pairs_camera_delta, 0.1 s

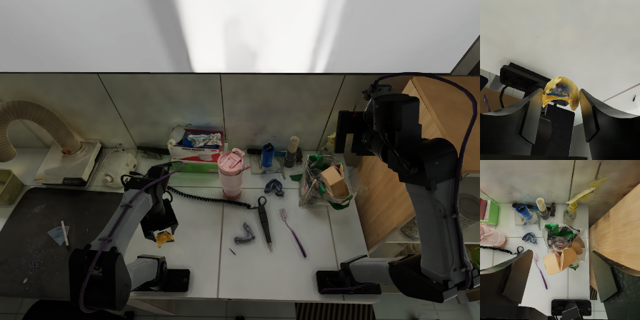R 298 -54 681, 3 -37 93, 100 0 -3, 87. L -257 247 872, -11 59 80, 89 -31 35, 53. Camera 956, -1 -57 -82

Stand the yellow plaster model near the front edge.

R: position x=+0 y=+0 z=+0 | L: position x=+52 y=+24 z=-22 rotation rx=-0.7 ry=+8.8 rz=+7.3 grip=-15
